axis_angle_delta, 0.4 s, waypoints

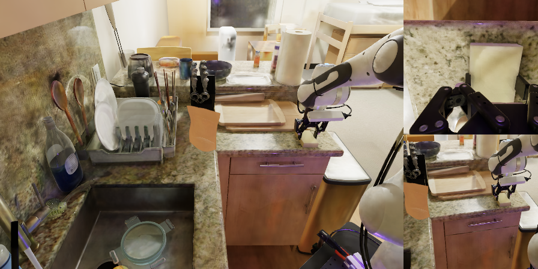R 503 -452 18, 1 -3 -100, 59 81 -2, 66. Camera 32 510 656, 67 -50 -55, -60 -80 0

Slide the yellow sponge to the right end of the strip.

position: 0.1 0.0 5.5; rotation: 0.94 -0.02 0.35 2.0; gripper: 8.8
